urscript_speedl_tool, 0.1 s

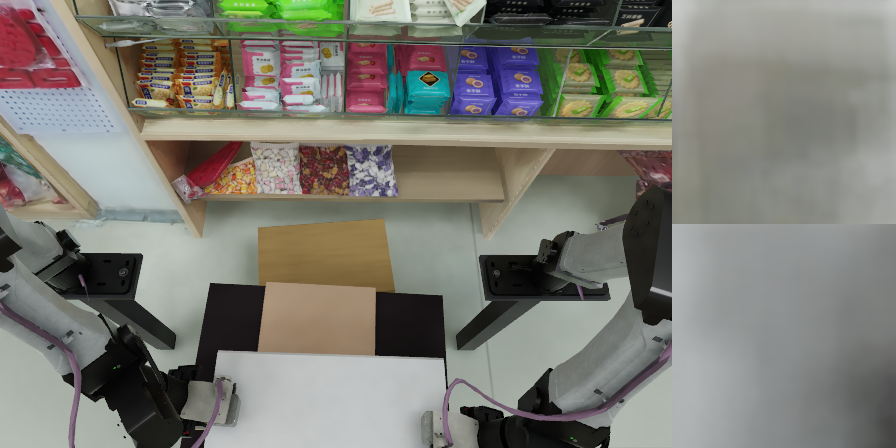R 194 796 8, -47 88 -10, 9 17 98, 0. L -186 804 62, 44 88 -15, -9 -12 -99, 0. Camera 1260, 2 89 45, 100 -2 0

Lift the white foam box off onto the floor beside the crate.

speedl(in_tool([-0.020, 0.014, -0.003, -0.05, -0.06, -0.03]), a=5) # right
rq_move(255) # right
speedl(in_tool([-0.028, -0.011, -0.002, 0.03, -0.05, -0.02]), a=5) # left
rq_move(255) # left
